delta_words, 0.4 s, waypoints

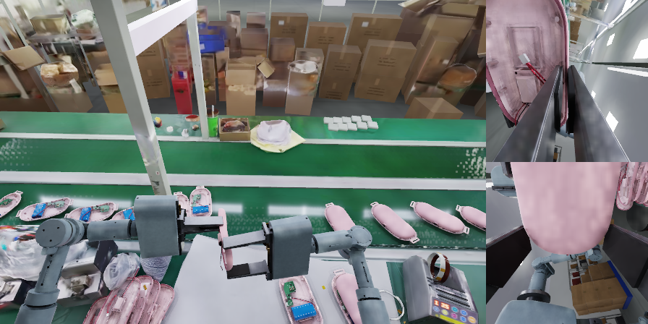R -25 490 253, -99 1 -16, 5 97 -25, 82. L -59 468 327, 98 10 14, 6 -96 27, 4. Base. Camera 808, 0 64 76, 100 0 0

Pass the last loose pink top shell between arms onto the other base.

R right 0 tipaway 0 close 6 L right 0 tipaway 0 open 21 B500500500
